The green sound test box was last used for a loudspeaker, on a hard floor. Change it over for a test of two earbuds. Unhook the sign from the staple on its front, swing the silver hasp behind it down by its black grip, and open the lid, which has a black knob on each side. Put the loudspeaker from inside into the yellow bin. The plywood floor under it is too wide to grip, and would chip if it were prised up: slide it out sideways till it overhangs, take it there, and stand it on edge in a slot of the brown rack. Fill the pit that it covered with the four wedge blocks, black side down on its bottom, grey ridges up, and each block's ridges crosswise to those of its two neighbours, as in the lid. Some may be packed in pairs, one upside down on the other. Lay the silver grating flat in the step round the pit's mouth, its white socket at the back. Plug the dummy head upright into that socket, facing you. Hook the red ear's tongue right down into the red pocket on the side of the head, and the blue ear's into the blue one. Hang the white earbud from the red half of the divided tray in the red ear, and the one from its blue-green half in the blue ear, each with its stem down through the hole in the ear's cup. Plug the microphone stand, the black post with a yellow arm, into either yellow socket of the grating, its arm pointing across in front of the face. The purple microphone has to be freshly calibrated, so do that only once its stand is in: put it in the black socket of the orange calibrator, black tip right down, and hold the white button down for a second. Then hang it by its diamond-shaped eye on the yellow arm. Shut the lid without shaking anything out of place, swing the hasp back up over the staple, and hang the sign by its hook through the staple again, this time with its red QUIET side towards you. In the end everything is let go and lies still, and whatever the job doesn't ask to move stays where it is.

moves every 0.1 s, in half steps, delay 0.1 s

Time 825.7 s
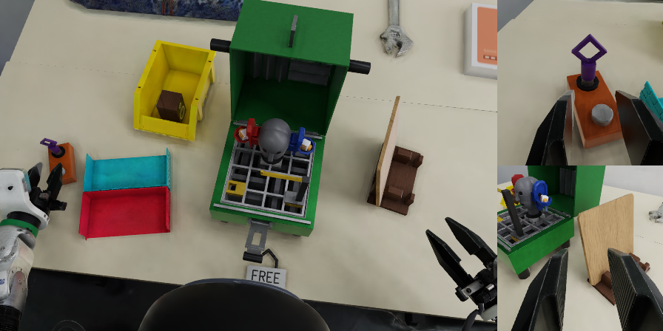C566 R563625287453518586588500548026e570611201 L412655321501529596600497500029e423627235

L494492499
L494494497
L496494496
L498496498
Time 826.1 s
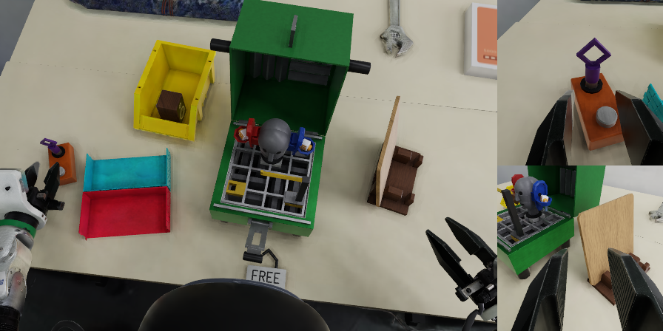C566 R563625287453518586588500548026e570611201 L411654321500528596600498500029e423627235

hold
hold
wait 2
L502506518502502502500
L503510536
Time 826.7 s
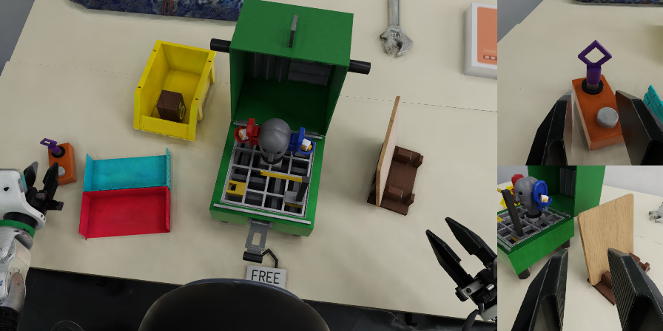C566 R563625287453518586588500548026e570611201 L411653321500527596600498500029e424627236

L502518544
L500526540
L499524530
L500520520
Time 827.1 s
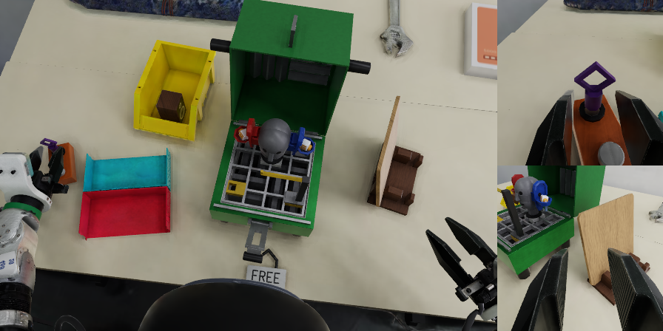C566 R563625287453518586588500548026e570611201 L411654329501525597600498500029e426629243

L501514508
L502508504
L504506502
L506504503
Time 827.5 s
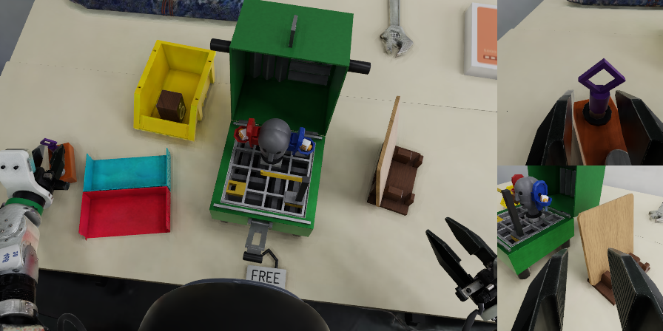C566 R563625287453518586588500548026e570611201 L411656330500526597600498501029e427629246

L506502503
L506502503
L504502502
hold
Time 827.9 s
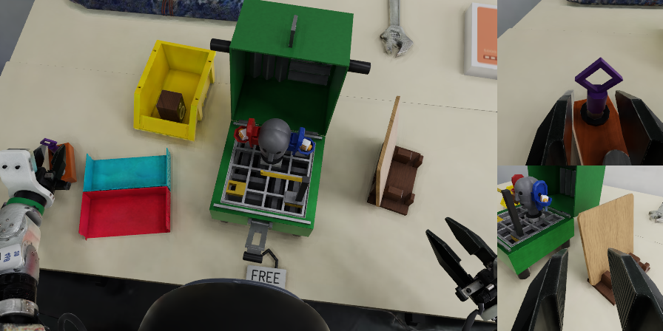C566 R563625287453518586588500548026e570611201 L411656331500526596600498500029e427629246

hold
hold
hold
L500500500502500500478
L500500500502500500478
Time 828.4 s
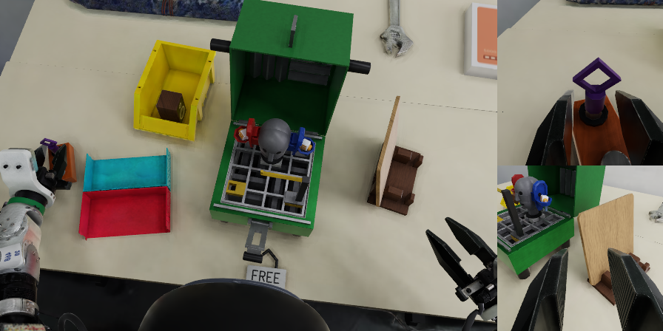C566 R563625287453518586588500548026e570611201 L412656331501526596600498500029e427629246

L500500500502500500489
L500500500500500500494
L500500500500500500494
L500500500500500500494
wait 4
L500492500
L500484500
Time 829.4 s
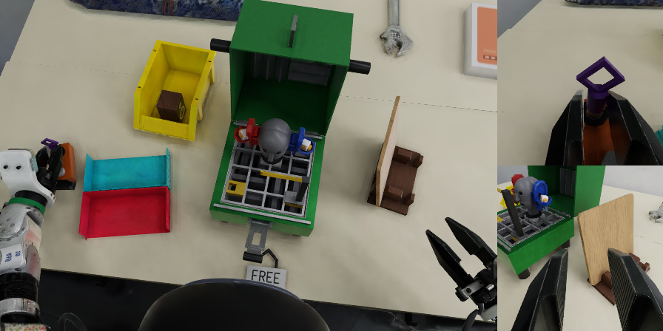C566 R563625287453518586588500548026e570611201 L411656331501526597600498500014e427629246

L500478500
L498474500
L518458500502512498490
L536444499502524500490
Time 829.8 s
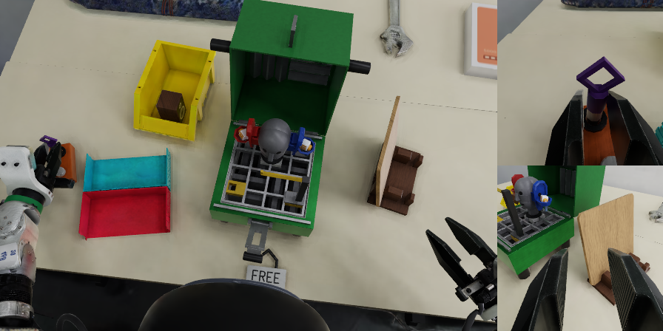C566 R563625287453518586588500548026e570611201 L412654331501527596600499499014e426628245

L574440497504544498490
L600448493502558498490
L615458488502566498490
L621468481500568498490
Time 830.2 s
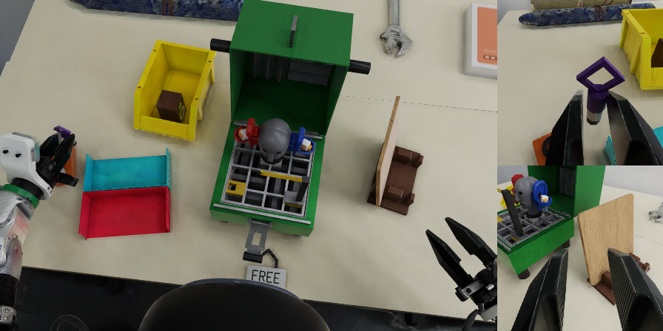C566 R563625287453518586588500548026e570611201 L425644330528525593596500471014e422624244

L626474475498568496490
L624476469496568498490
L623476461496570498490
L621478457496570500490
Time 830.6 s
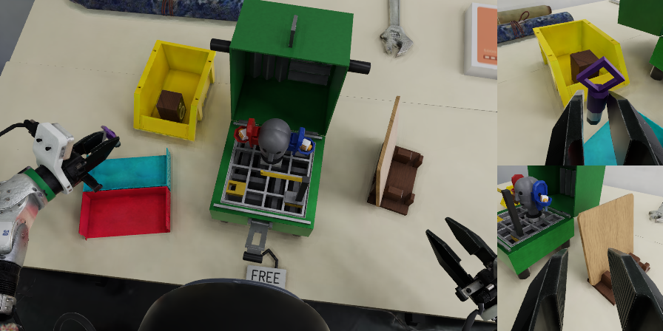C566 R563625287453518586588500548026e570611201 L447638326565525572575498434014e422621248

L620480451496570500490
L618482447496568500490
L615486444494568501490
L615488440494568501490
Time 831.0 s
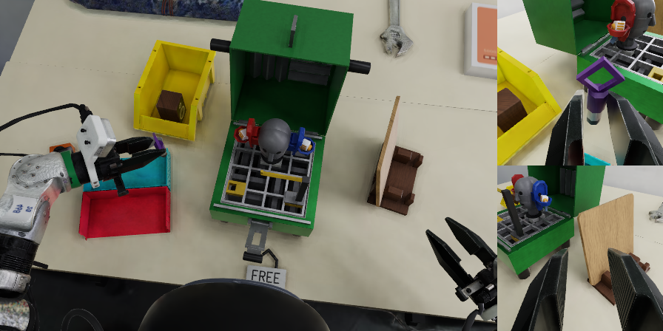C566 R563625287453518586588500548026e570611201 L468634318589525538540497408014e425620255

L615492440494568503490
L615494440494568503490
L616492450494562505490
L615492462495554507490
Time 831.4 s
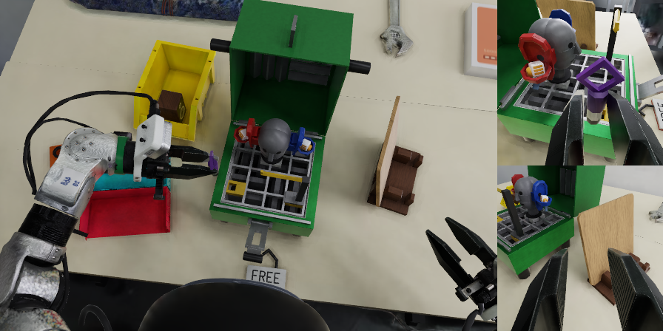C566 R563625287453518586588500548026e570611201 L490630308597525497498496400014e432621265

L572496480496532504490
L528504494496512504490
hold
L502496500
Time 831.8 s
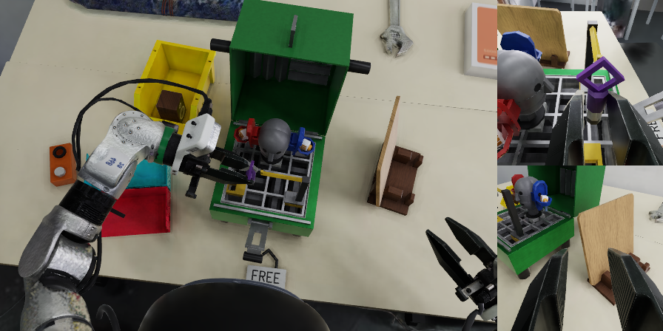C566 R563625287453518586588500548026e570611201 L501630305594528479480494402014e440620272

L502494500
L502494500
L504492500
L502494500
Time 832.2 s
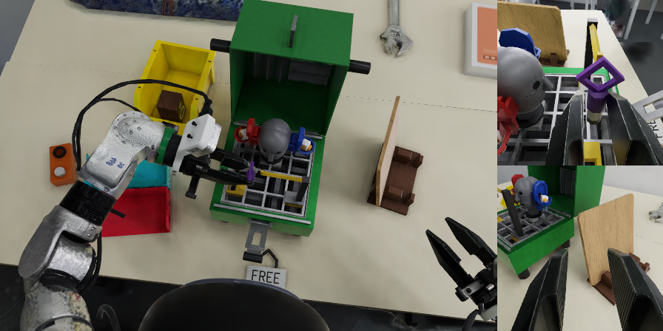C566 R563625287453518586588500548026e570611201 L501630304594528479480493402014e440620272

L502494500
L502496502
hold
hold
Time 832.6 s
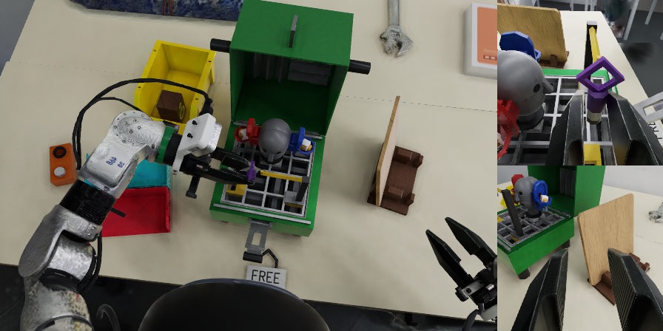C566 R563625287453518586588500548026e570611201 L501630304594528479480494402014e440620273

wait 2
L506500497
L512498497502498500490
L516498495504498500490
L512500495
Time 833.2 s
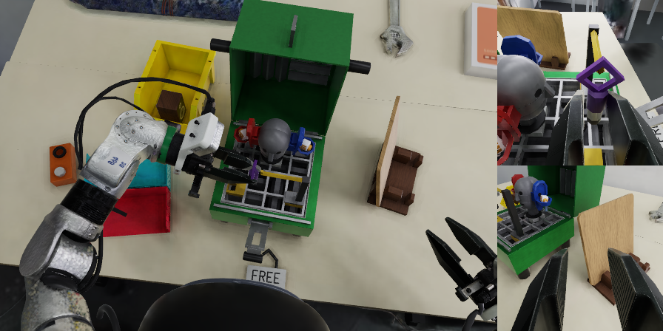C566 R563625287453518586588500548026e570611201 L503629304594528480480495402014e440620273

L512502495
L514502495
L518504494
L514504495
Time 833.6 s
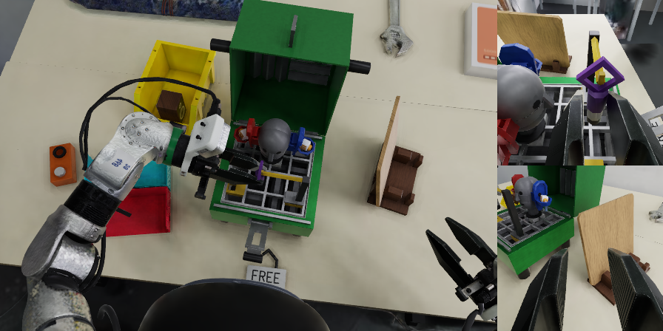C566 R563625287453518586588500548026e570611201 L505629304594527481481496402014e440620273

L514504495
L516504495
L517504492
L514504495
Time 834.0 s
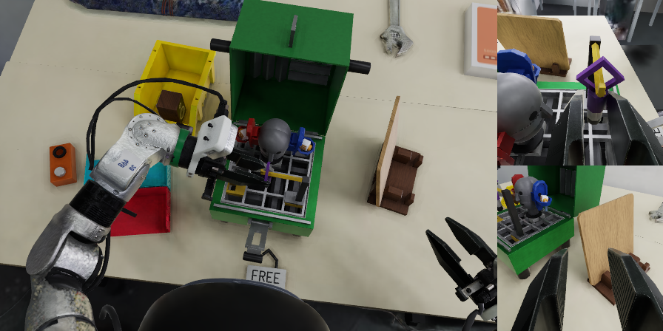C566 R563625287453518586588500548026e570611201 L507629304594527481481495402013e441621273

L510510495
L508516497
L506520497
L502520498
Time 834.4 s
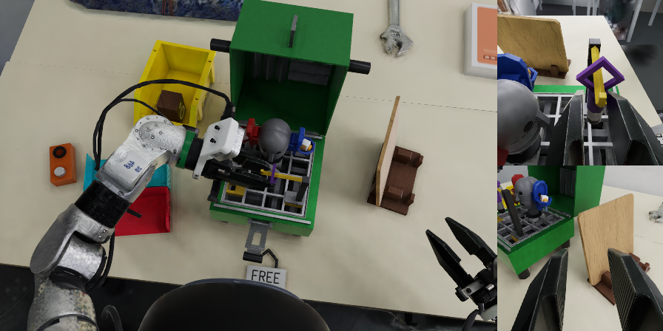C566 R563625287453518586588500548026e570611201 L509629303594527480481496402013e442621273

L500514498
L500510498
L500508498
L502508498
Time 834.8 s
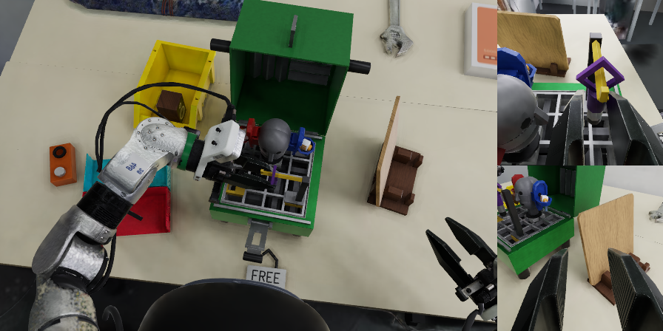C566 R563625287453518586588500548026e570611201 L509631303594527480481496402013e443622273

L500508498
L500506498
hold
hold
hold
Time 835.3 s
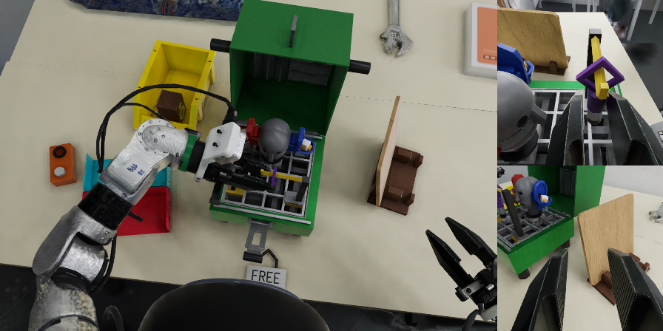C566 R563625287453518586588500548026e570611201 L509632303594528480481495402013e443622273

hold
L500500500500498500529
L500500500500498500529
L500498500500500500521
L500498500500500500505
hold
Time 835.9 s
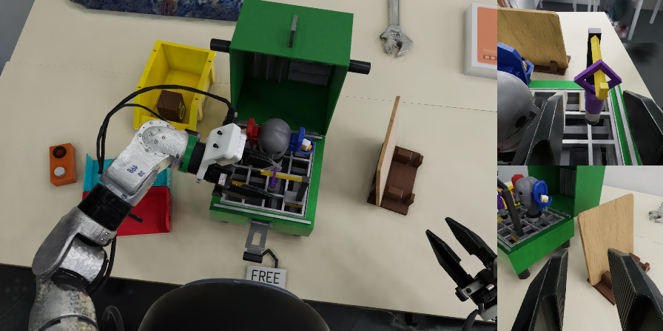C566 R563625287453518586588500548026e570611201 L510632303594528481481496402041e442622273

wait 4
L470484507
L441472513
L412458522520496502500
L400452525543492504500
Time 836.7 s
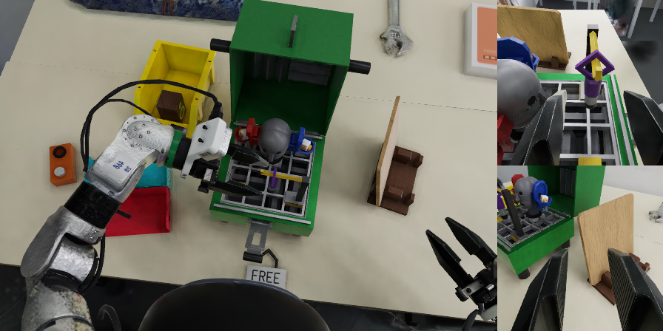C566 R563625287453518586588500548026e570611201 L503629304594530482482497402042e439620272

L417454541561488509500
L446460553569486512500
L468464571573482514500
L471464581575478513500
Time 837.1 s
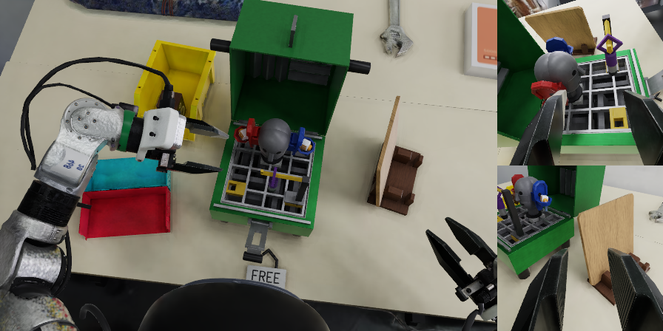C566 R563625287453518586588500548026e570611201 L490622311592538500488529405042e433615270

L475464584574476516500
L478466586574476516500
L478464586574476516500
L478462586574476516500
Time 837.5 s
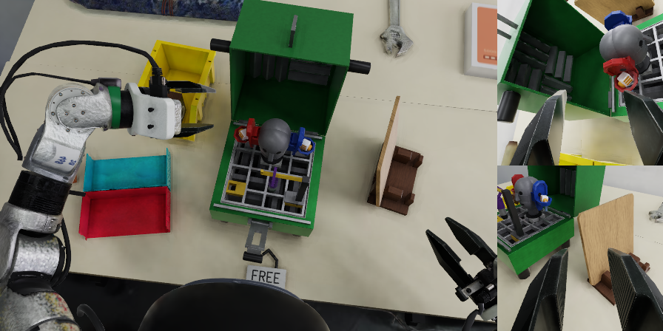C566 R563625287453518586588500548026e570611201 L487617324588540526494563423042e433613271

L475462583572476516500
L475462583570476518500
L482478552545486512500
L492496523519494508500
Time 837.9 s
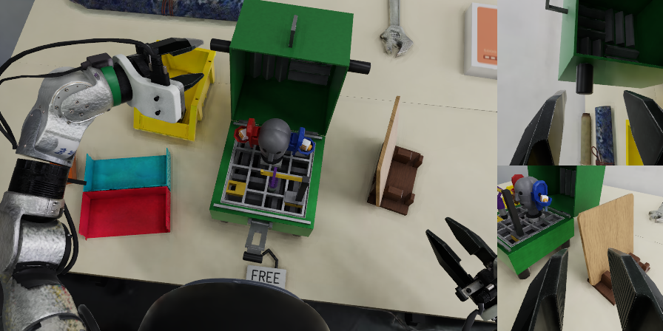C566 R563625287453518586588500548026e570611201 L482608341578528557496592461042e436610275

L496508504
L500506502
hold
hold
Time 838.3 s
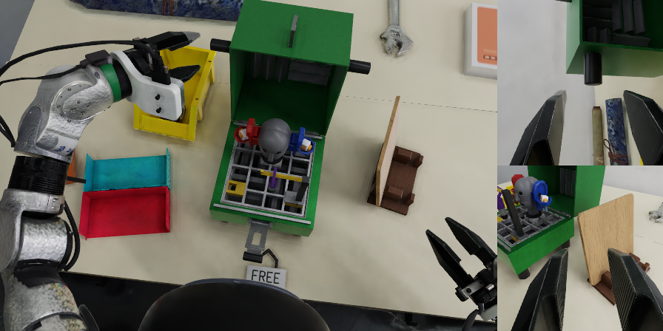C566 R563625287453518586588500548026e570611201 L482609342576527559494594465042e436609275

hold
hold
hold
L517504513
L532510525
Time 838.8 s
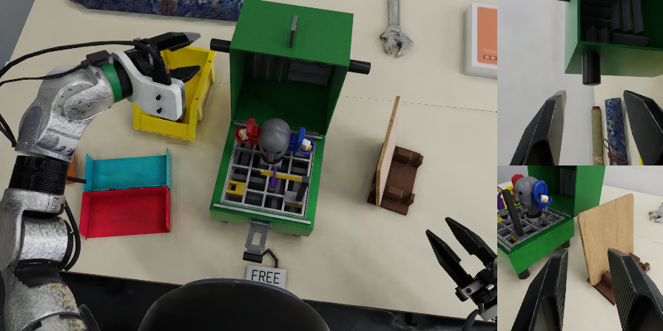C566 R563625287453518586588500548026e570611201 L482609343576527559494594465042e437609276

L537516531
L531520531
L522518524
L514514517
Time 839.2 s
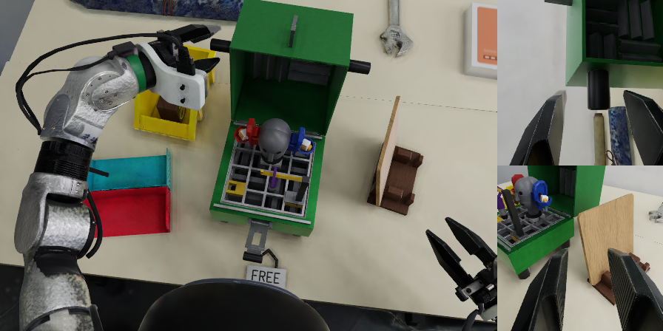C566 R563625287453518586588500548026e570611201 L489610347577526559494594466042e443608279

L505510510
L502506504
hold
hold
